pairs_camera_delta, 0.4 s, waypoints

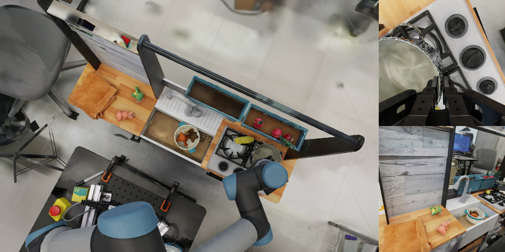R 274 163 1043, 6 5 100, -82 58 2, 6. Camera 1312, 0 -14 -99

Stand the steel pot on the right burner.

position x=+17 y=+13 z=+42 rotation rx=+0.0 ry=+0.0 rz=+0.0 grip=-6
